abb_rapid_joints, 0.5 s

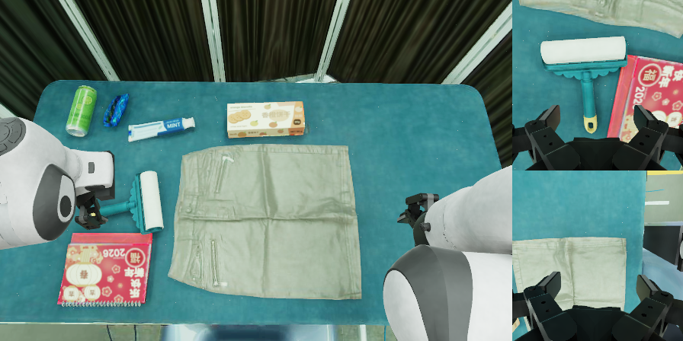R joints -1 -41 0 -153 -1 113 45, 333 -260 322, 1 -1 -100, -100 3 -1, 85. L joints 7 -5 6 -148 1 144 45, 431 348 159, 1 0 -100, -98 -20 -1, 85. Camera 242 -4 885, 36 1 -93, 5 -100 1
T_ROB_R: MoveAbsJ [-1.1,-41.1,0.1,-153.0,-0.7,112.6,45.5], vmax, fine, tool0;
T_ROB_R: g_MoveTo 85.0;
T_ROB_L: MoveAbsJ [6.7,-4.8,6.3,-148.0,1.2,143.8,45.2], vmax, fine, tool0;
T_ROB_L: g_MoveTo 85.0;

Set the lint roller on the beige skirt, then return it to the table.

T_ROB_L: MoveAbsJ [7.4,4.6,6.7,-145.0,-0.8,149.5,44.9], vmax, fine, tool0;
